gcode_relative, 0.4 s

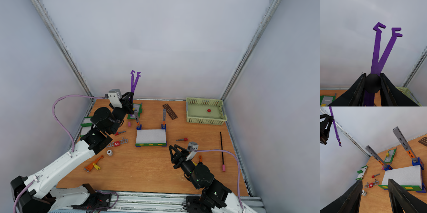R 206 -121 268, 82 57 -7, 39 -65 -65, 37. L 386 96 443, 96 -27 11, -29 -90 32, 21. Camera -51 -64 895, 63 2 -77, 3 -100 0

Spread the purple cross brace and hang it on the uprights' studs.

T1 G91 G1 X-0.8 Y1.4 Z0.1 A0.2 B0.0 C0.1 S38.0
T2 G91 G1 X-26.6 Y-93.4 Z-62.0 A-2.0 B6.7 C-9.1 S0.0
